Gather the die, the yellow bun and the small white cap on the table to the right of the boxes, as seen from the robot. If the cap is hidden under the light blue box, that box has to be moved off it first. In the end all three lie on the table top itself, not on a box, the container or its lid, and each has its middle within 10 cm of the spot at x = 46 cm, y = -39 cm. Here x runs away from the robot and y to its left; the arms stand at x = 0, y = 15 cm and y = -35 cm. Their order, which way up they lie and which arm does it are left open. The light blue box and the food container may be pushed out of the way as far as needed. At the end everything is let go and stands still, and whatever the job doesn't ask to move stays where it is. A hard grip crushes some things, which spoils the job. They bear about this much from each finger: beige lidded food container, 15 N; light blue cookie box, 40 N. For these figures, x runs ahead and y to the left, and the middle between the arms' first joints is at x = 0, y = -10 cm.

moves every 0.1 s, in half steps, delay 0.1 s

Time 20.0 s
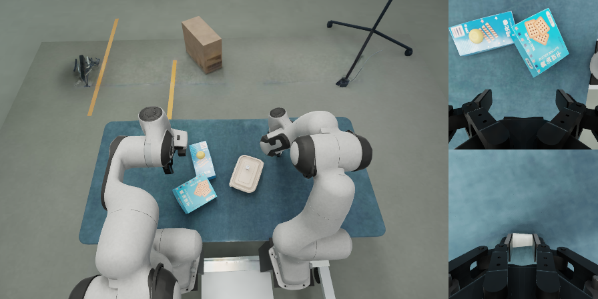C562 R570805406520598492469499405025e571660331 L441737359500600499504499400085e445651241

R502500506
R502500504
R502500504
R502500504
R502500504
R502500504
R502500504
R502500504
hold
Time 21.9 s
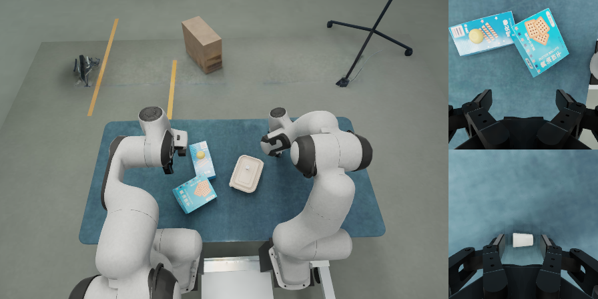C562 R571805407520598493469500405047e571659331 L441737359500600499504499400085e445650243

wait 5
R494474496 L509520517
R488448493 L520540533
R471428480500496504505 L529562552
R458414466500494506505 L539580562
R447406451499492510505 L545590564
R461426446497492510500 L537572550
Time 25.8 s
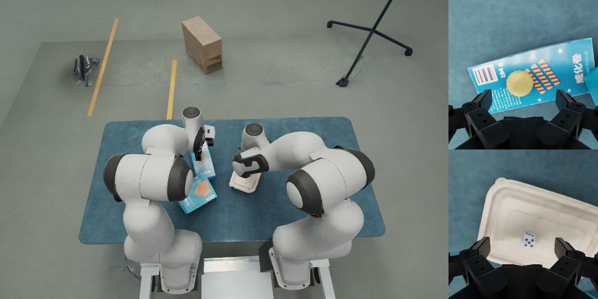C562 R525791380500600500492500400085e561647306 L463787397501600499504499400085e448649309

R501506484 L503510512
R501506484 L503510512
R501506484 L503510512
R501506484 L503510512
R501506484 L503510512
R501506484 L503510510
R501504488 L503510510
R500500494 L504508506
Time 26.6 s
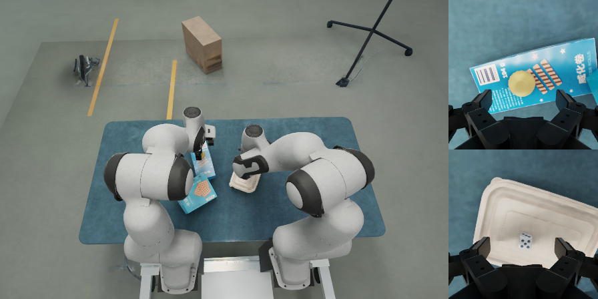C562 R525792379500600499492499400085e561647306 L464787398500600499504499400085e448650309

L502506506
L500504504
L500502504
L500502504
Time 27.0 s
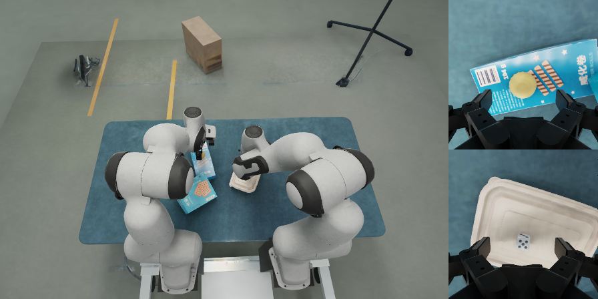C562 R525792378500600499492499400085e561647306 L464788398500600499504499400085e448650310

hold
hold
hold
hold
hold
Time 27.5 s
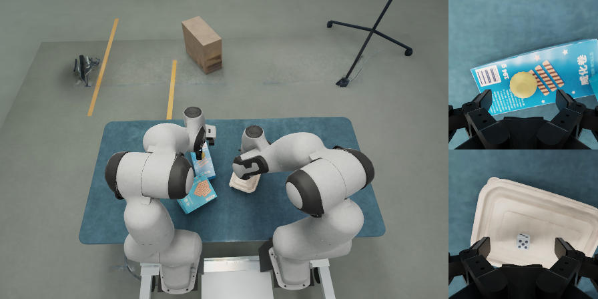C562 R525792378500600499491499400085e561647306 L464788398500600499504499400085e448650310

hold
hold
hold
hold
R502496500500498500460
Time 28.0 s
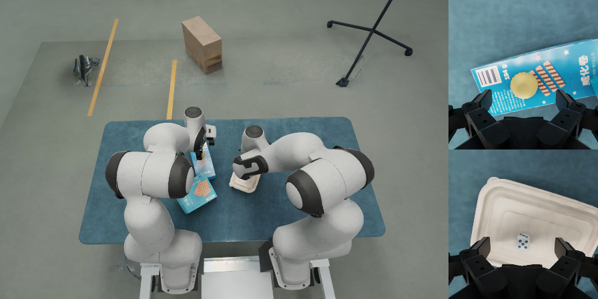C562 R524792378500600499491499400085e561647306 L464788399500600499504499400085e448650311

R502496500500498500460
R502496500500498500460
R502496500500498498460
R502498498500498498460
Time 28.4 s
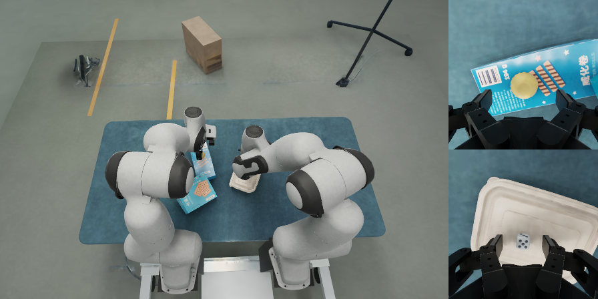C562 R524792378500600499491499400044e560647306 L464788399500600499504499400085e448650311

R502498498500498498460
R502498498500498498467
R504498498500498498482
R504498500500498498484
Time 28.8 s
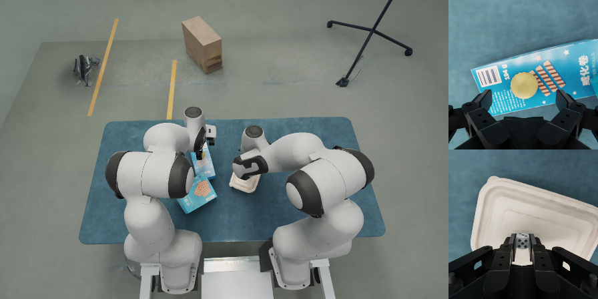C562 R524792378500600499491499400016e560647306 L464788399500600499504499400085e448650311

R504498500500498498484
R504498498500498498484
R504498498
R504498498
R504500498
R504500498
R518474499
R530450500
R558448501
R582454500
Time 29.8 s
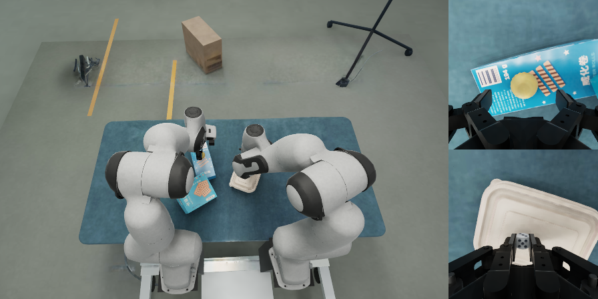C562 R526788379500600499492499400016e561646302 L464788399500600499504499400085e448650311

R602468499
R584486495
R585502493
R582510494
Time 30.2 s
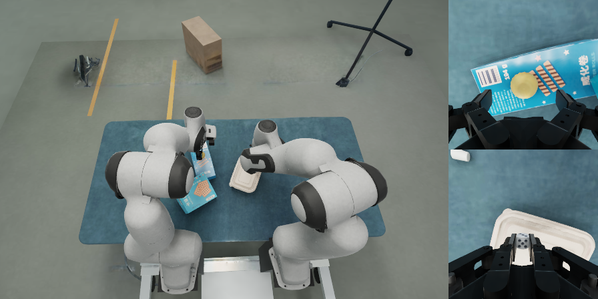C562 R539783380501600500493500400016e563644296 L464788399500600499504499400085e448650311

R592516495
R576514498
R578520500
R580526502
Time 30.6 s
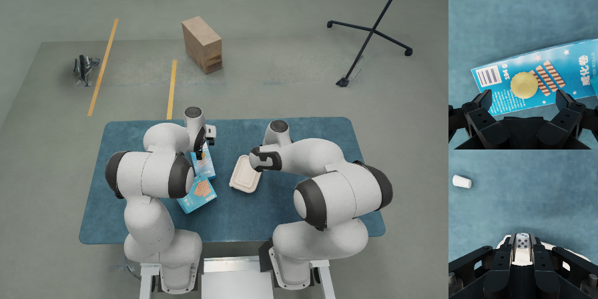C562 R551785380501600499492499400016e565644296 L464788399500600499504499400085e448650311

R588532503
R572530502
R564550503 L500512498
R550564505 L500520498
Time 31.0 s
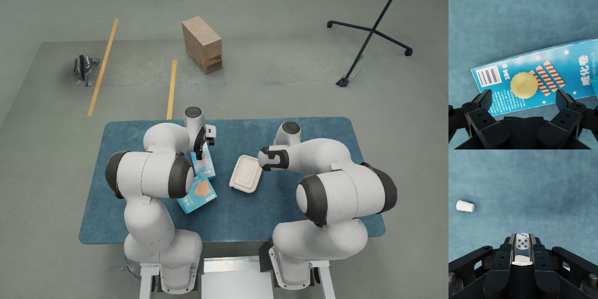C562 R561787380500600500491500400016e567644297 L464788399500600499504499400085e448650311

R544574506 L500528498
R540578506 L500532498
R532566506 L500530496
R524560507 L500530496
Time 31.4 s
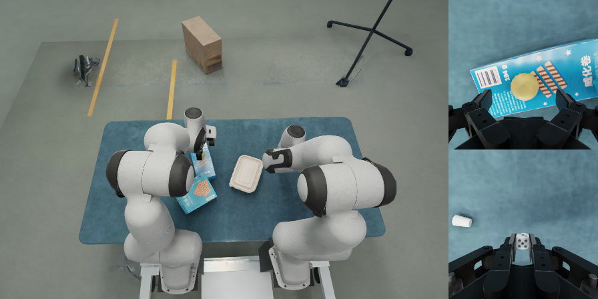C562 R567794380500600500491500400016e569646303 L464790399500600499504499400085e448651312

R516552509 L498528498
R513546511 L498526498
R511544511 L498524498
R511542513 L498524498
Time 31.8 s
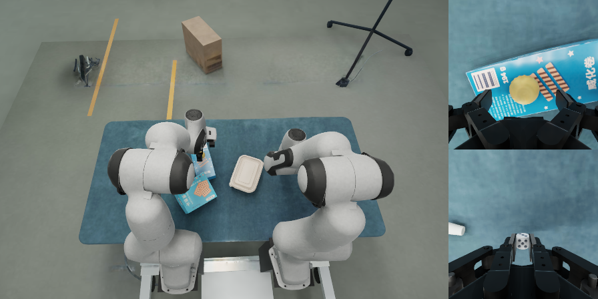C562 R568798379500600500492500400016e570647307 L464793399500600499504499400085e448652314

R509542513 L498522498
R509544513 L498522498
R507540512 L498520498
R505534514 L498516498
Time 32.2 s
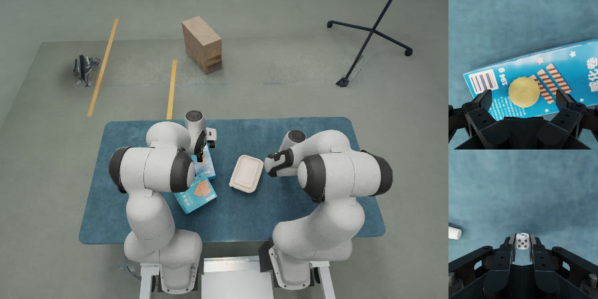C562 R569801379500600500493500400016e570648310 L464795399500600499504499400085e448652315

R505530514 L496514498
R503524514 L496512498
R503522514 L496510498
R503522512 L496510498
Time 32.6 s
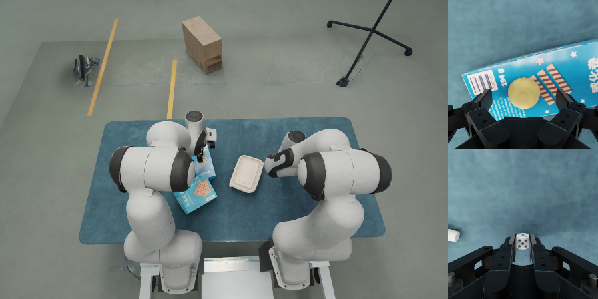C562 R569802379500600500493500400016e571649312 L464795399500600499504499400085e448653316

R503522512 L496510498
R503522512 L496510498
R503522512 L496510498
R503522512 L496510498
R503522510 L496508498
R504518508 L496504498
R502512506
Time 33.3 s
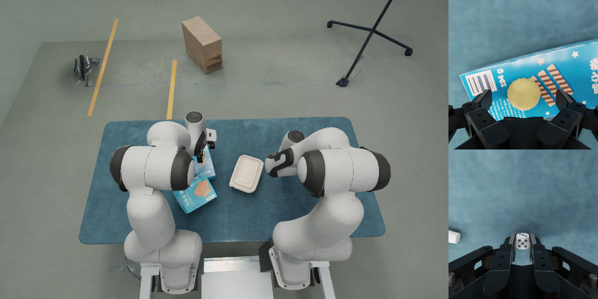C562 R569804380501600499493500400016e571649314 L464797398500600499504499400085e448653317

R500506504
hold
hold
hold
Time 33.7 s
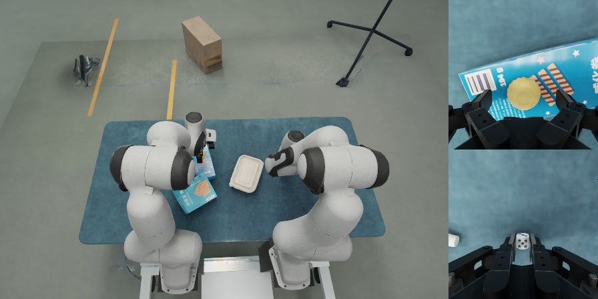C562 R569805381501600499493499400016e572650316 L463797398500600499504499400085e448653317

hold
hold
hold
hold
hold
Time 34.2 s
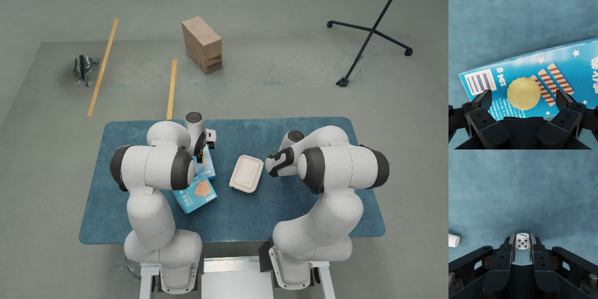C562 R569805381501600499492499400016e572650316 L464797398500600499504499400085e448653317

hold
hold
hold
hold
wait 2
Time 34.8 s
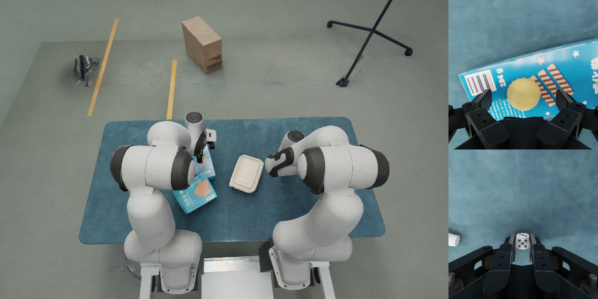C562 R569805381501600499492499400016e572650316 L464797398500600499504499400085e448653317

hold
hold
hold
hold
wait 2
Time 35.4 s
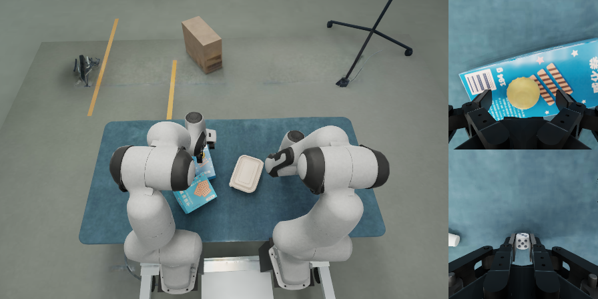C562 R569805381501600499492499400016e572650316 L464796398500600499504499400085e448653316

hold
R500498498500500500522 L502500502500500500460
R500498498500500500522 L502500500500500500460
R500498498500500500522 L502500500500500500460
R500498498500500500514 L500500502500500500460
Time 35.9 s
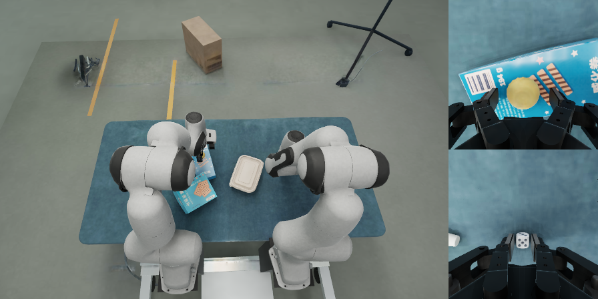C562 R569805381501600499492499400037e572650316 L464796398500600499504499400054e448653316

L500500502500500500460
L500500502500500500460
L500500502500500500460
L500500502500500500460
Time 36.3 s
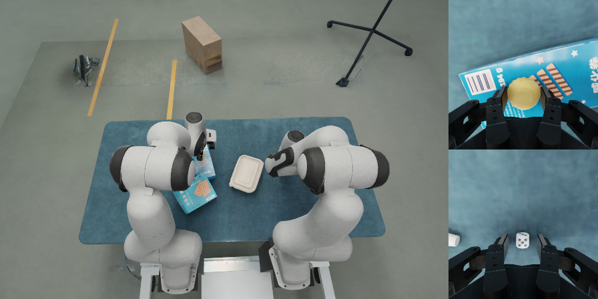C562 R569805381501600499492499400038e572650315 L464796398500600499504499400044e448653316

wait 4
R500470498 L512474501
R500440498 L524448501
R510414499 L550440501
R518396497 L574438498
R524388495 L594446497
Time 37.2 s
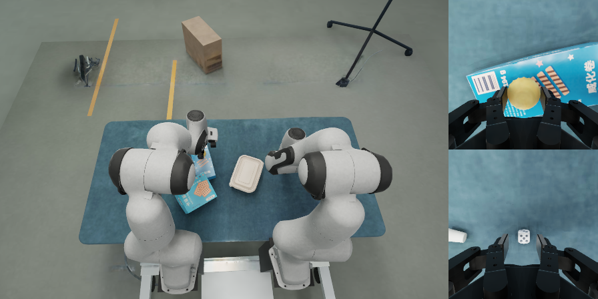C562 R570797382501600499491499400038e571648308 L468790399499600501504501400044e449651313

R518416493 L576466498
R534434492500498504505 L578482500
R548448493500498504505 L580492502
R566454494498498504505 L590496503
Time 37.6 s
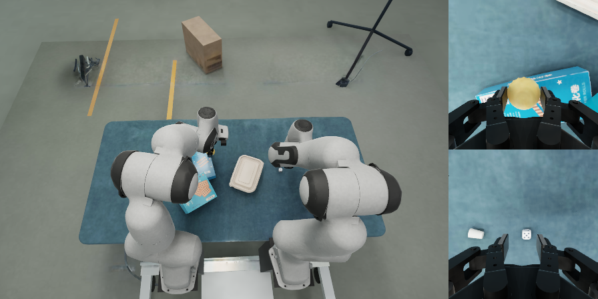C562 R575784382502600500491500400042e569644296 L480785398499600501504501400044e452650309

R556464495 L576498504
R564468501498498506512 L582502506
R568472506498496506512 L586504509
R580474510500496506512 L596508511
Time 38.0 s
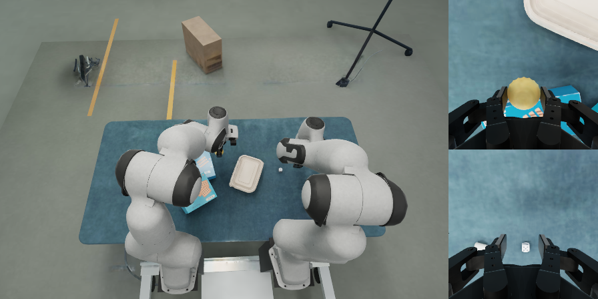C562 R585780381503600499491500400054e570643292 L491783397500600502504502400044e454650309

R564480509500496506500 L581510512
R568480510500496504512 L585512513
R570480510498496504512 L589512513
R582478510498496504512 L597512513
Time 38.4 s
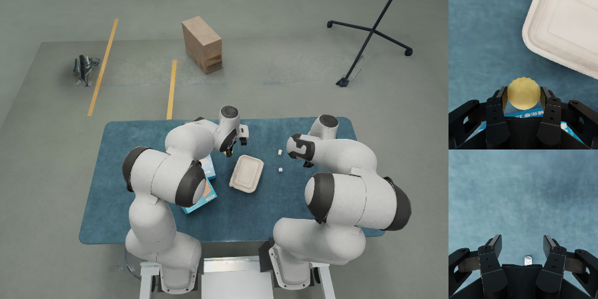C562 R596777382502600500490500400066e571643292 L502782397500600502504502400044e457651311

R568482510498496504500 L581512512
R573484512498496504512 L585512513
R575486512498496504512 L589512513
R585486515496494504512 L600510511
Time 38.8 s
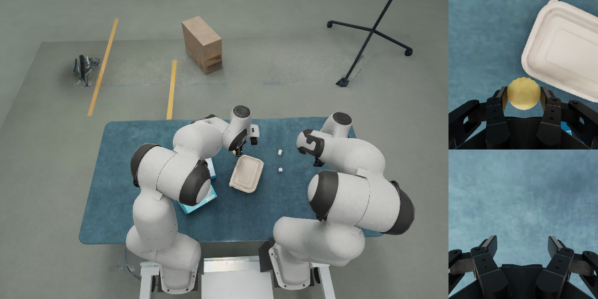C562 R607773383502600501490501401078e573643291 L514781397500600502504502400044e461653313

R569492514496494504500 L583510512
R567496516496496504506 L588512511
R563502517496496504506 L592512511
R567502518496494504506 L600510511
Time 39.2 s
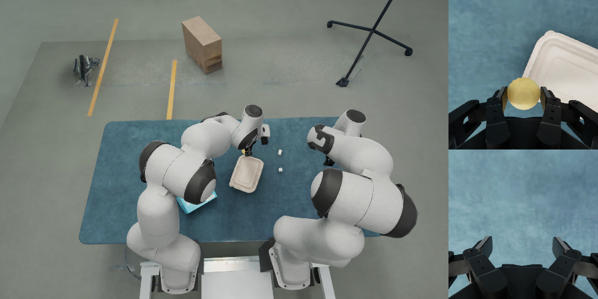C562 R617770383502600501490501401084e575644292 L526781397500600502504502400044e465655316

R555506517496494504500 L586512511
R537510514496494504500 L590514511
R519512513496496504500 L594516511
R509514513496496504500 L602518511
